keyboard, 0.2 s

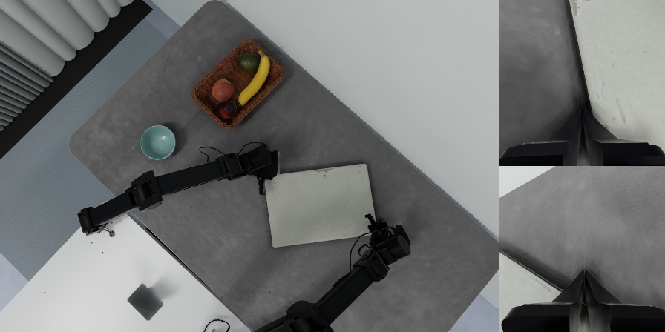R 456 1187 -47, 37 74 56, 52 33 -79, 0. L 92 1187 126, 64 76 -5, -4 -3 -100, 0. Camera 1199, 0 99 12, 100 0 0

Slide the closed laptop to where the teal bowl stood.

R> a15 r12 s13 k1 q1 j4 L> a9 e1 j1
